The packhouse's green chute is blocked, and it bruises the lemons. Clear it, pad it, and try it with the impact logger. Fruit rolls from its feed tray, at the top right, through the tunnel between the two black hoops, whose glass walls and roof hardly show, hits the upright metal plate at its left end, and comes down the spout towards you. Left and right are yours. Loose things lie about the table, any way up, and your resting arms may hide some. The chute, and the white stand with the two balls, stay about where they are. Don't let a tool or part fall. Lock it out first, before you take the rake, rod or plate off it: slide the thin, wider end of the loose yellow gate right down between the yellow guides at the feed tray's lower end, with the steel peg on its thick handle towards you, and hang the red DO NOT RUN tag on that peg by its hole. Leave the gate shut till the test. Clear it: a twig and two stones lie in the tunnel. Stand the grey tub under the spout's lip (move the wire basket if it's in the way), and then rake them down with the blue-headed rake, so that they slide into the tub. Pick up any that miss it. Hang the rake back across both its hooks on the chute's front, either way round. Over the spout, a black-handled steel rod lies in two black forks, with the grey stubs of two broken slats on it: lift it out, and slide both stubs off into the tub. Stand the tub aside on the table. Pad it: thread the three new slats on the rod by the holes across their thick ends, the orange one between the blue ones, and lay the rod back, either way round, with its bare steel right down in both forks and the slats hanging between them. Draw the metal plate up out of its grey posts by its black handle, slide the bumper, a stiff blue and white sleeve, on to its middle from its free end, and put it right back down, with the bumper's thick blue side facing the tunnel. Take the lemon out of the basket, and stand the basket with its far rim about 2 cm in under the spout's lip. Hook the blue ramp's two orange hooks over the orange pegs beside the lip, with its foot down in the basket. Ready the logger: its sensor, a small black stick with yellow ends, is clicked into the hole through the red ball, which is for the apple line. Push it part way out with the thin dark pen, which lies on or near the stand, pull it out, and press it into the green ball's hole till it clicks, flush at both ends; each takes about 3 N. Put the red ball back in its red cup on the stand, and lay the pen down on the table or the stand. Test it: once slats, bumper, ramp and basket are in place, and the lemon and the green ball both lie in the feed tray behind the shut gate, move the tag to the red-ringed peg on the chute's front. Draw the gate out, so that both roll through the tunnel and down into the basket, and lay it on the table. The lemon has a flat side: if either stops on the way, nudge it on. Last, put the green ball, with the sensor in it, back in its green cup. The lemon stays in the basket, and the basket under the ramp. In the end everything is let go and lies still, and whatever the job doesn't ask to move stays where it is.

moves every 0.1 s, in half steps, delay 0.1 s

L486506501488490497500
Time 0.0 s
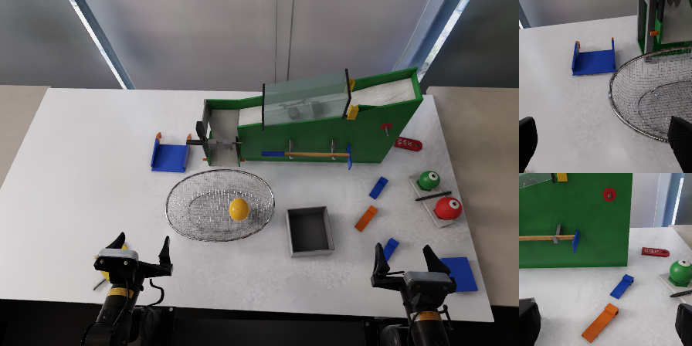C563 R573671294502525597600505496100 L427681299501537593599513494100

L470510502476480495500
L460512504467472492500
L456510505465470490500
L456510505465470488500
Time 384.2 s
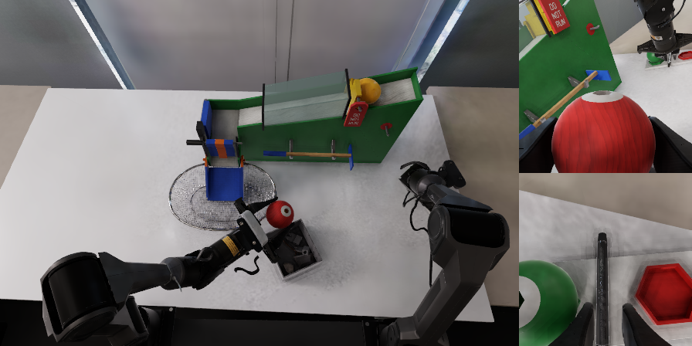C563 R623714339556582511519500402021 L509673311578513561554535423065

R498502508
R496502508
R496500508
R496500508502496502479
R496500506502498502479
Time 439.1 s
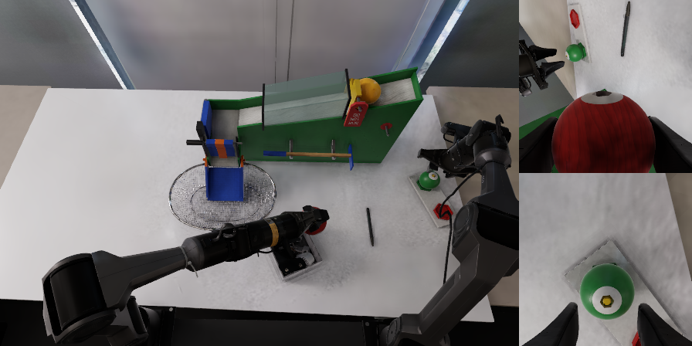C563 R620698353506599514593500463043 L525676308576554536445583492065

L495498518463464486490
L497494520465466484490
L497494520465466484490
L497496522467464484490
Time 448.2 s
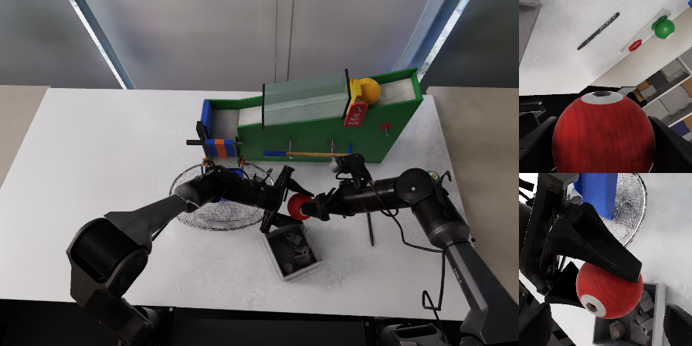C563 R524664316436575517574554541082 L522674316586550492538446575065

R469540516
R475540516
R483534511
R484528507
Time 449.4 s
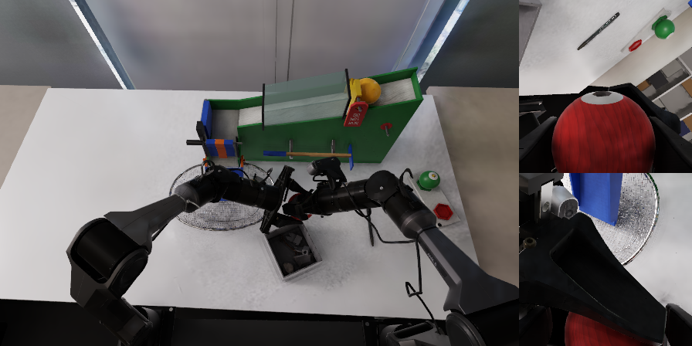C563 R514674319435574517573554542082 L522674316586550492538446575065

R502510498
R504510498
R504510498500502500471
R504510498500502500471
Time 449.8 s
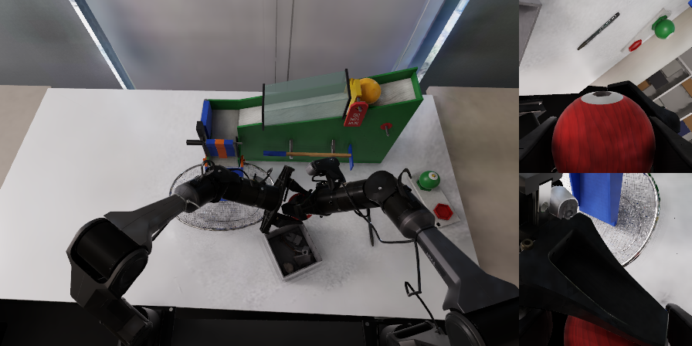C563 R514675320436574518574554541067 L522674316586550492538446575065

R504506500500502500485
R500502498500500500489
R500500498500500500489
R500500498500500500489
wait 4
L500498502500500500517
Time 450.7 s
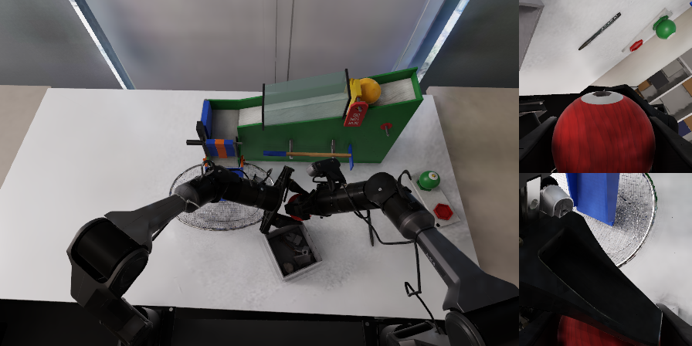C563 R515675320436574518574554541065 L522675316586550492538446575068

L500498502500500500517
L500498502502500500511
R500496502
R500494504
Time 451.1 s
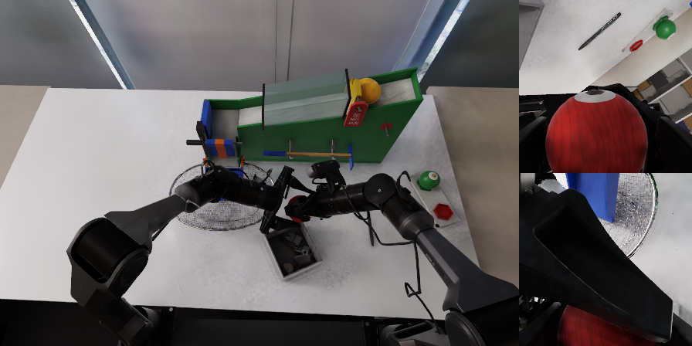C563 R514676319436575517574554541065 L522674316586550492538446575081

R500494504
R500496504 L474484502
R500496502 L448470503
R500496502 L446472501
L436476500502500506500
L426482496507502512500
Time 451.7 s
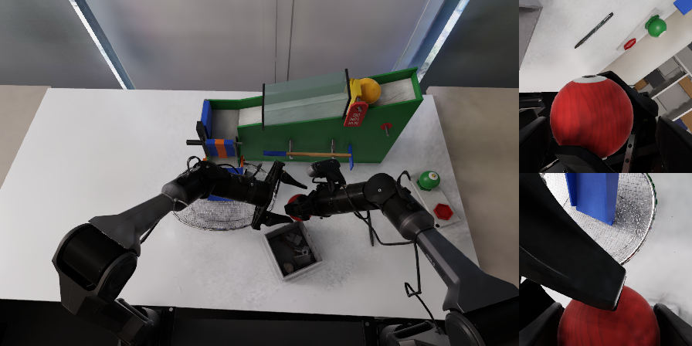C563 R514676319436574518574554541065 L515668318587549494537444574081

L427490492507504516500
L421498489511504523500
L413504487518504531500
L429508488514504527500
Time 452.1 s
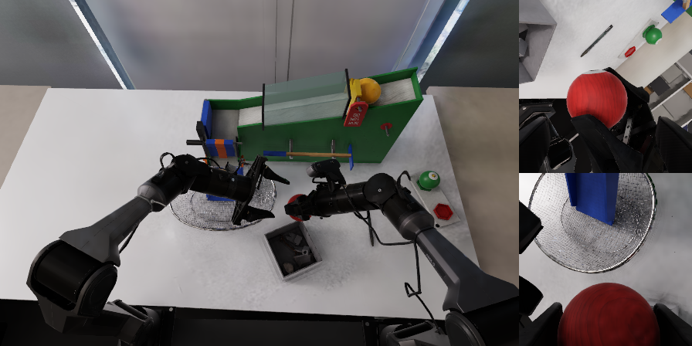C563 R514676319436574518574554541065 L503664318582558499543441568081

L427510490516504529500
L419510491518504533500
L431508492516504527500
L425508492518504529500
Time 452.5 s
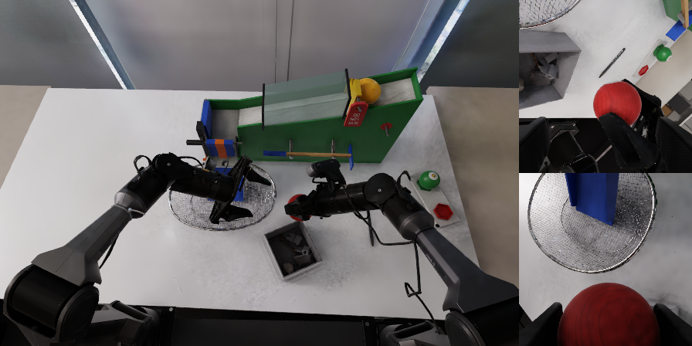C563 R514676319436574518574554541065 L492663318572569505553440561081

L419508493520504533500
L431508492516502527500
L425510492516502529500
L419508493518504533500
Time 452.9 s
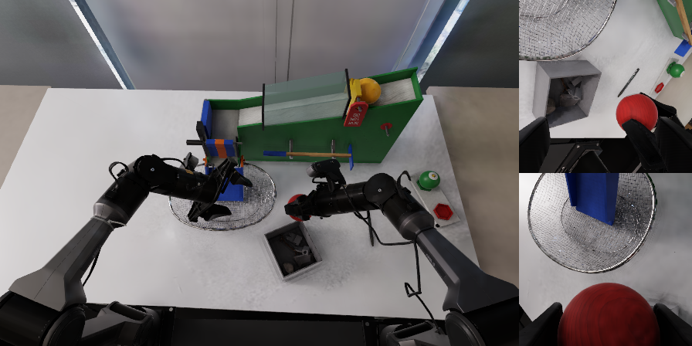C563 R514676319436574518574554541065 L481662318563577513561441553081

L432510494516504527500
R530506504500508496490 L434510496516502527500
R561512508498516492490 L436508496516502525500
R583518509497524488490 L430506496518502527500
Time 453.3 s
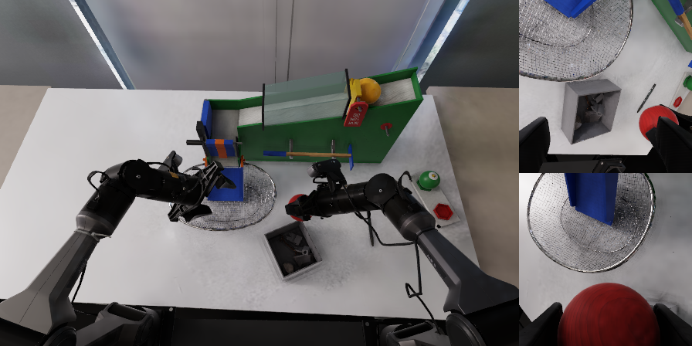C563 R519676320438576521576551539065 L470661317550584522571446545081

R567518508495520490490 L446508495511502521500
R566518506495522490490 L446510495511504523500
R575520508495524490490 L440510496514504525500
R589522509495528488490 L430508496518504529500
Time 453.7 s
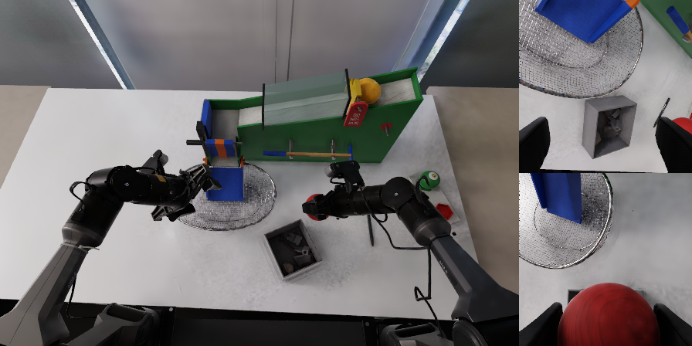C563 R529678321444579525582548531065 L463660317543586528576449540081

R565518508497520490490 L448508497511502521500
R567518508497522490490 L446508497511502521500
R575518510497524490490 L440506498513502523500
R591522511497528488490 L430506496518504527500
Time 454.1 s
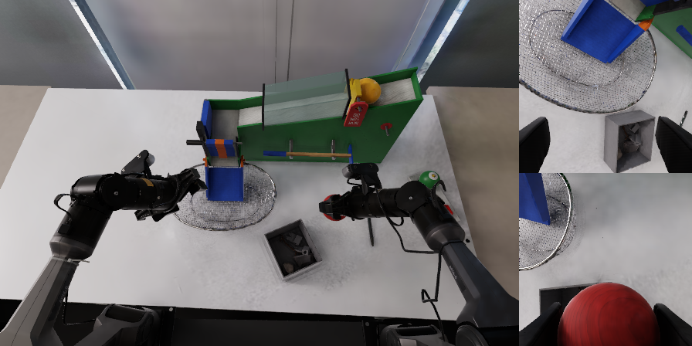C563 R540680322452582530587543522065 L454659317533587535582454536081

R567518508497522490490 L448508497511504521500
R567518508497522490490 L448506499513504521500
R575520508497524490490 L442504501516502525500
R591522511497528488490 L430502502520502529500
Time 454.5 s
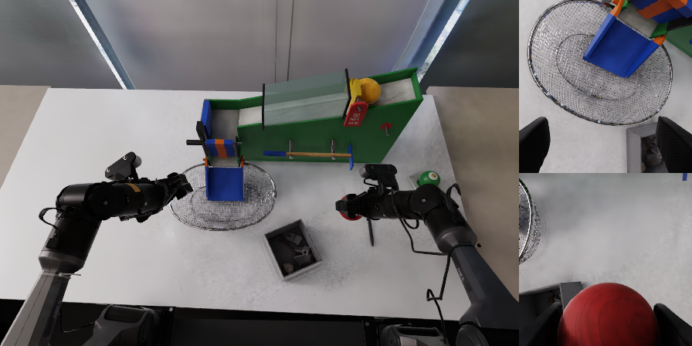C563 R552683323460585534592538512065 L446658316525587542587461530081

R569518508497522490490 L446504503515502521500
R569518508497522490490 L446504503515502521500
R577522507497526490490 L442502503515502523500
R591526509495530488490 L430500504520502527500
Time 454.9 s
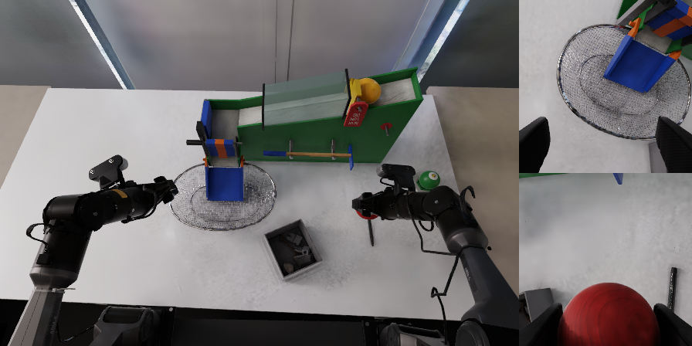C563 R563685324469587538595533502065 L438657316516585549591468526081

R568522506496522492490 L446502503515502521500
R568524506496522492490 L446502503515502523500
R577526507495524490490 L442500503517502523500
R591528511495528488490 L432498504520502527500
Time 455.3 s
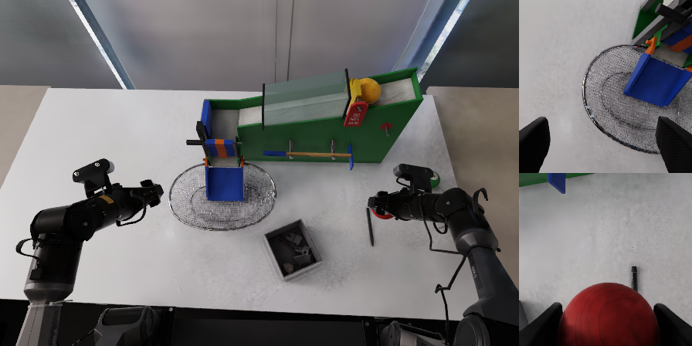C563 R574687325478589540596527492065 L429656316507582557594476523081

R571522508497522490490 L450500505513502521500
R573520510497522490490 L450500505513504521500
R579518511499524490490 L444498503517502523500
R595522512497530488490 L434498504520504527500
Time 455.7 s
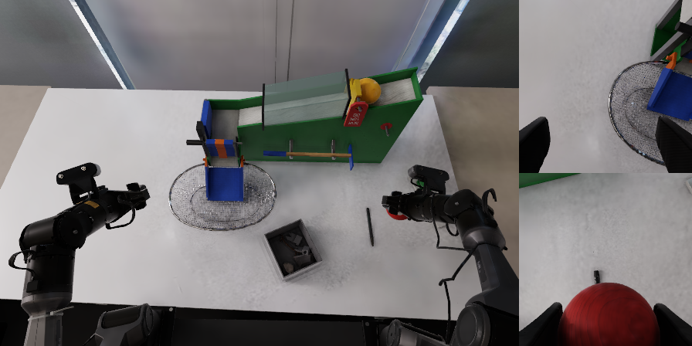C563 R585690325487591540596522481065 L420656316498577564597486520081

R573516514499522490490 L454498503515502519500
R573516514499522490490 L454498505515504519500
R581518513499524488490 L448498503517502519500
R595520512499528488490 L436496504520502525500
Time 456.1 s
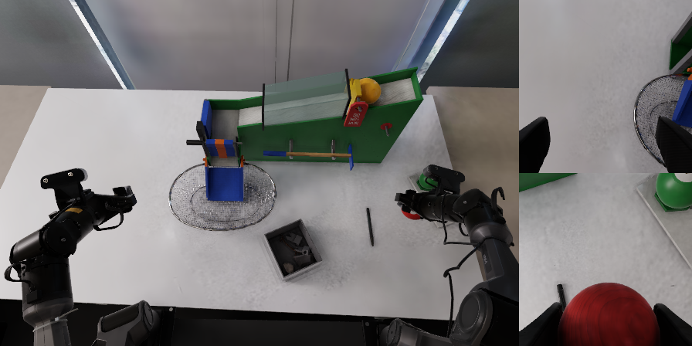C563 R597693327497592540594516470065 L412655316491570571598494518081

R575514512499522490490 L454498503515502519500
R575514512499522490490 L474502504509502512500
R581516511499524488490 L490504503
R595520510499530486490 L494506500
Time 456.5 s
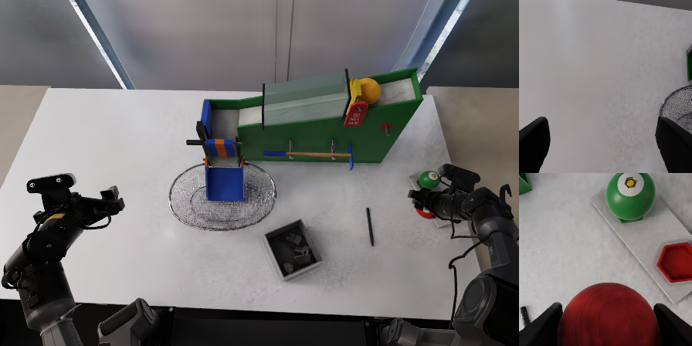C563 R608695328506592538591510460065 L406654317487564576599501516081

R575514510499522490490 L496508500
R575518510501522490490 L496508500
R579524511501522490490 L496508500
R583528513501524488490 L496504500
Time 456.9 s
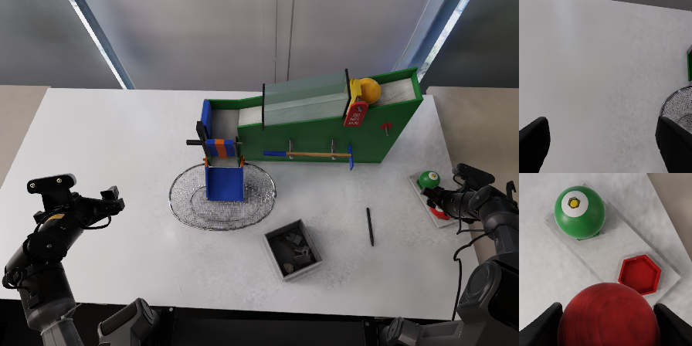C563 R620698329516592536587505450065 L406654317487564576599501516081

R563520510502518492490
R539526512502510494490
R525534515502506498490
R519540515
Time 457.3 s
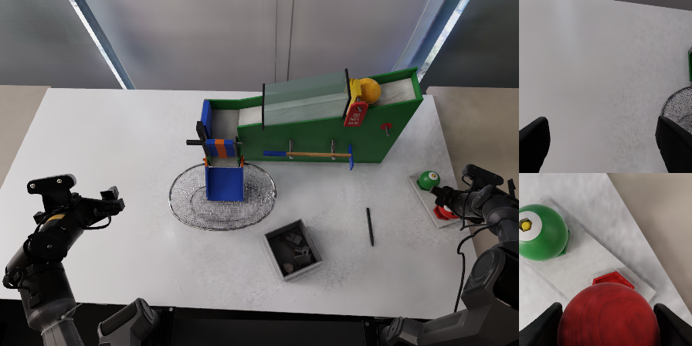C563 R626702330521592534584501445065 L406654317486564576599501516081

R517538513
R515526511
R511524509
R508522508
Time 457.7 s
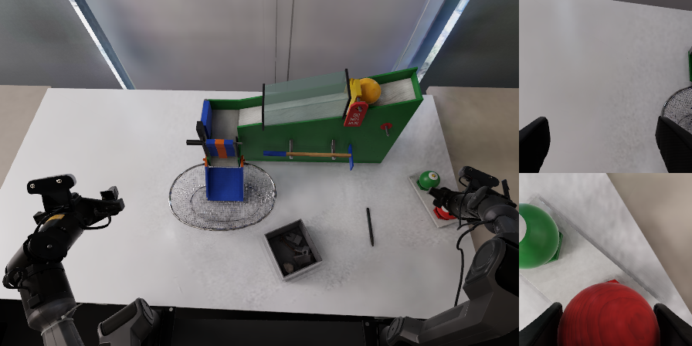C563 R628707331522591534583501445065 L406654317486564576599502516081

R508524506
R508526506
R506528504
R504524502
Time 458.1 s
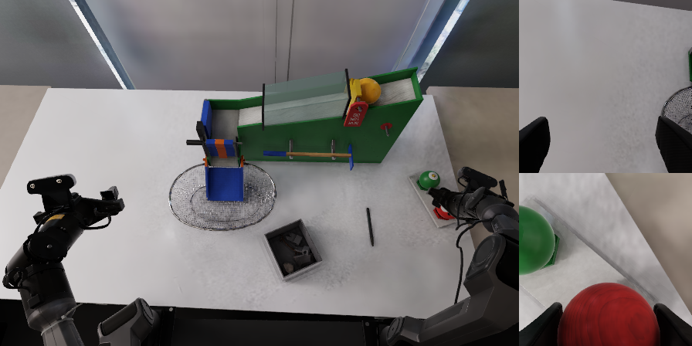C563 R628709332522591535583501444065 L406654317486564576599502516081

R504518500
R502514500
R502514500500502500514
R502514498500502500512
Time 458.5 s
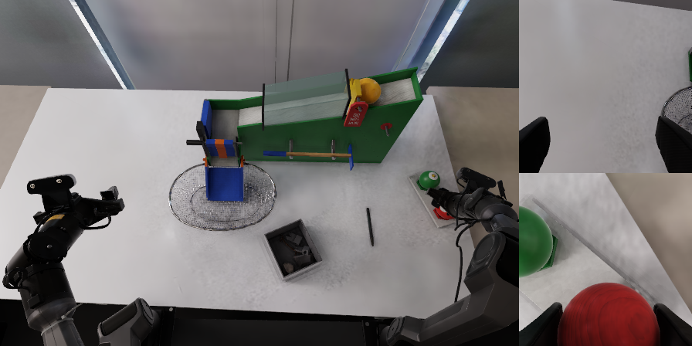C563 R629710332522591535583501444069 L406654317486564576599502516081

R502512498500502500508
R500512496
R498510496
R500508496
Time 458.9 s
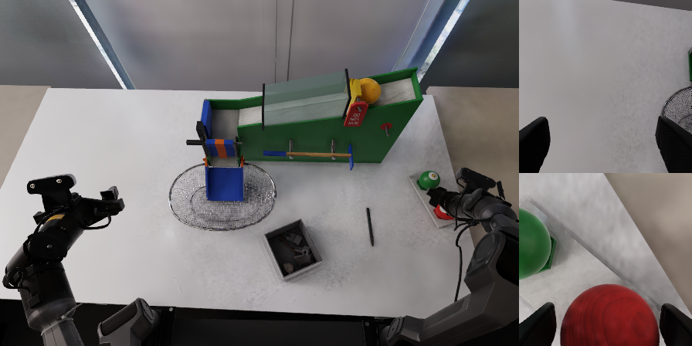C563 R629711332523591535583501444076 L406654317486564576599502516081

hold
hold
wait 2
R495470488
R488442475
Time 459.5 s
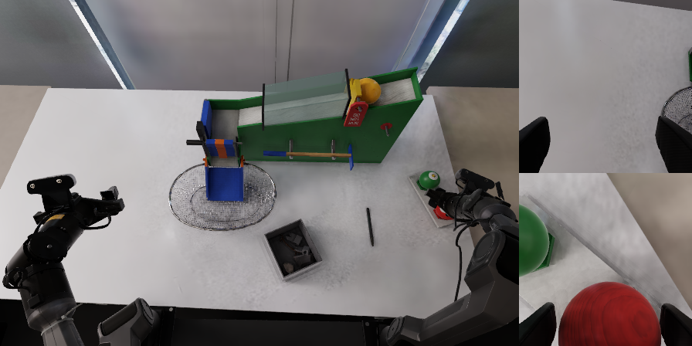C563 R628710331522591535583501444076 L406654317486564576599502516081

R479418487498490500500
R476406503496478500500
R477414525492466498500
R478420541492458498500
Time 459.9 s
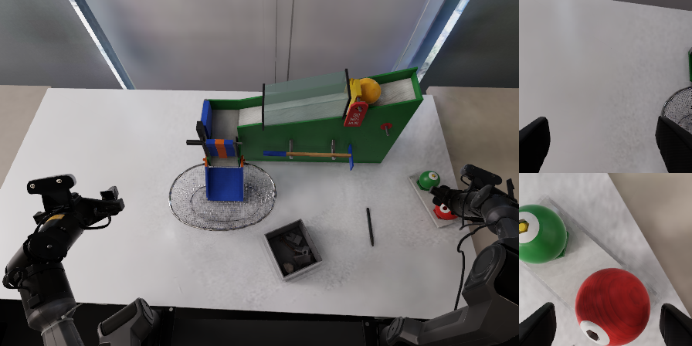C563 R626699331519592534587500450076 L406654317486564576599502516081

R477440551492456498500
R475456554492454500500
R475488550490456501500
R477508543490460501500
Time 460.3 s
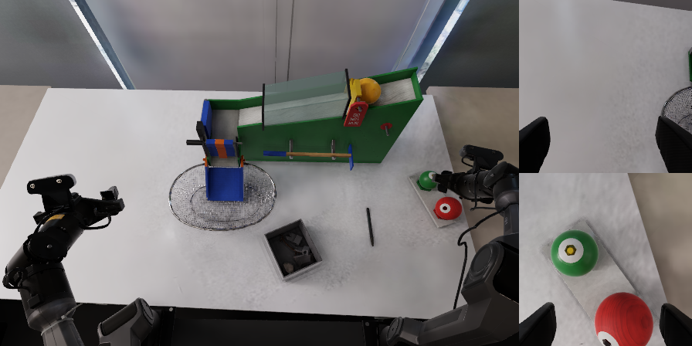C563 R624692340512593535596498471076 L406654317486564576599502516081

R480514535492466500500
R484512531494472502500
R486508527496478502500
R487506523498482500500
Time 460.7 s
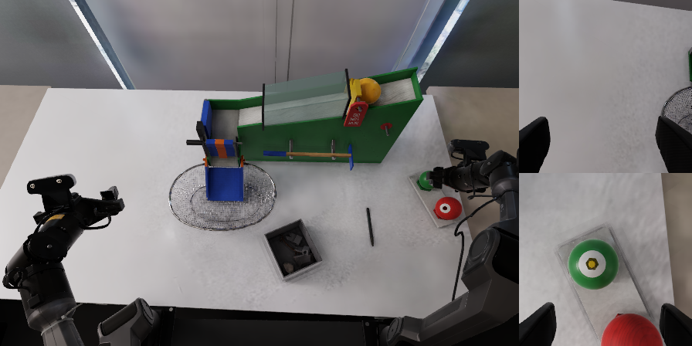C563 R621695345506594532599498486076 L406654317486564576599502516081

R487504519498484500500
R487504517498484500500
R489502519498484500500
R489502519498484500500
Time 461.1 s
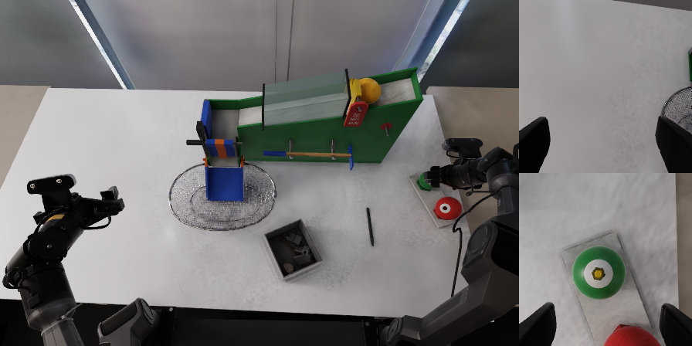C563 R620698347504595532600498493076 L406654317486564576599502516081

R491500515498488502500
R490496509498492502500
R490494505
R492492504
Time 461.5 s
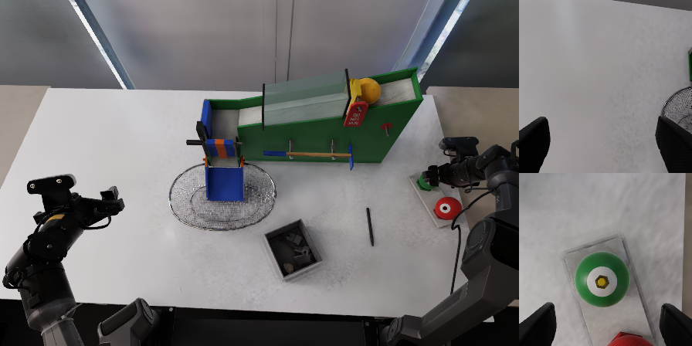C563 R620699348503595531600498496076 L406654317486564576599502516081

R492492504
R492492504
R494494504
R496496502
